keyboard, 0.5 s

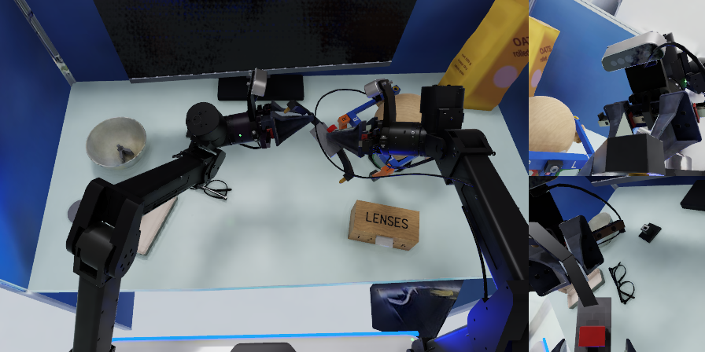R 134 603 401, -86 39 32, 51 65 57, 37. L 80 588 430, 98 -20 7, -4 -47 -88, 10. Camera 864, 0 89 46, 100 0 0

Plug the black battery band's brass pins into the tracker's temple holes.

R> a3 f2 s3 j2 L> x10
